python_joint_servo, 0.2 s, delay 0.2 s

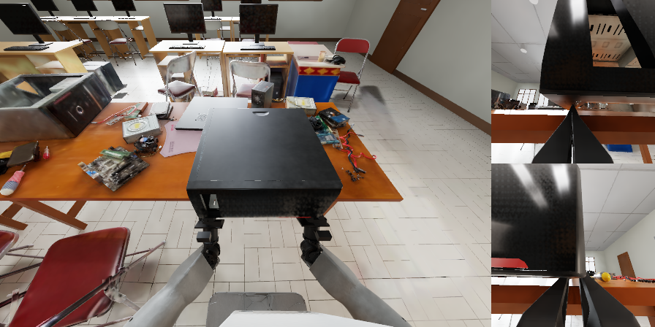R joints 12 -31 30 98 23 55 -59, 441 -193 16, 65 1 76, 1 -100 0, 15. L joints -13 32 -31 -98 -21 -54 -60, 438 199 3, 68 0 73, -1 -100 1, 0. Torso joints -456. Base. Head 0 50. Camera 158 62 554, 65 0 -76, 1 -100 0
right.servo_j([0.212, -0.537, 0.530, 1.718, 0.403, 0.957, -1.028])
right.gripper.move(0.015)
left.servo_j([-0.222, 0.558, -0.549, -1.715, -0.365, -0.948, -1.040])
left.gripper.move(0.000)
torso.move(-0.456)
base.move(0.000, 0.000, 0.000)
head.move(0.000, 0.867)

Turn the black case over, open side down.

right.servo_j([0.270, -0.507, 0.482, 1.744, 0.388, 0.954, -0.967])
right.gripper.move(0.000)
left.servo_j([-0.272, 0.537, -0.514, -1.734, -0.348, -0.942, -0.991])
head.move(0.000, 0.866)
